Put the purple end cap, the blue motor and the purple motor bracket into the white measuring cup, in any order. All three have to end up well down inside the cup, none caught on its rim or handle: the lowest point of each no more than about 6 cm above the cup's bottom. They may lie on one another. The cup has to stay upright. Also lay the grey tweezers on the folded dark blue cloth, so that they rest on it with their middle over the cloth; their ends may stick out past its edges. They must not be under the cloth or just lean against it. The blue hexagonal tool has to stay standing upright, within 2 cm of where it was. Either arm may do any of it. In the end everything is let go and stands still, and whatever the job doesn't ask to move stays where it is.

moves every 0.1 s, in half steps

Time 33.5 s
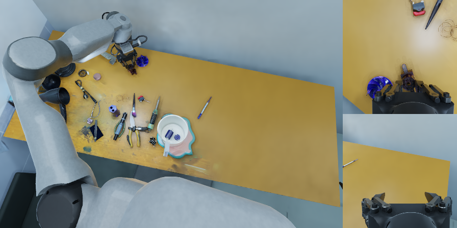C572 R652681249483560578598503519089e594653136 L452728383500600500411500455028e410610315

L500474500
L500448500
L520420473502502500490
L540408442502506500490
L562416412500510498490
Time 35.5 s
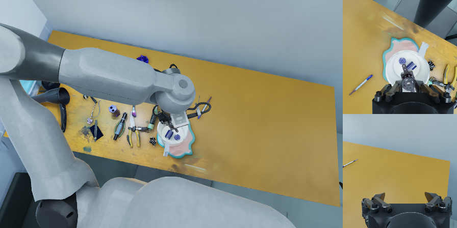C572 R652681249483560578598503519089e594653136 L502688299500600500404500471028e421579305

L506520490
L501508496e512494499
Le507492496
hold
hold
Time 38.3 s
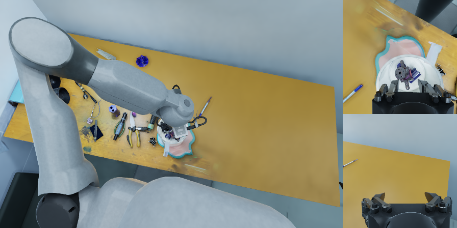C572 R652681249483560578598503519089e594653136 L503710298499600500404499471043e432586313

L502406502
L505404503
L505412503
L504436501
L505454503
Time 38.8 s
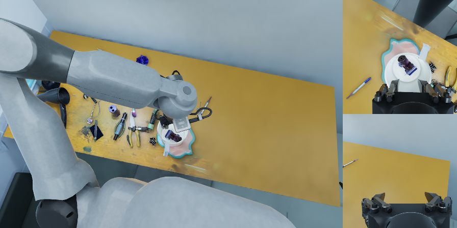C572 R652681249483560578598503519089e594653136 L503692298499600500404499471043e425577306

L502478502
L502492502
hold
hold
hold
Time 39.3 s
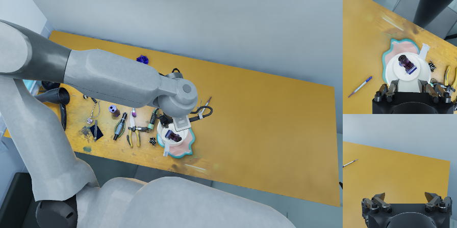C572 R652681249483560578598503519089e594653136 L503689298499600500404499471043e424576305

hold
hold
hold
hold
hold
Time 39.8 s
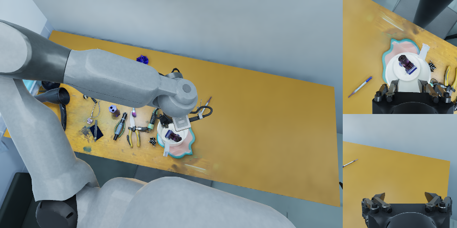C572 R652681249483560578598503519089e594653136 L503689298499600500404499471043e424576305

hold
hold
hold
hold
hold
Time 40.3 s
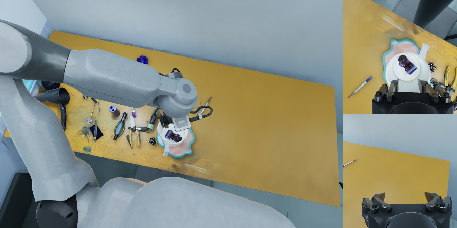C572 R652681249483560578598503519089e594653136 L503689298499600500404500471043e424576305

done
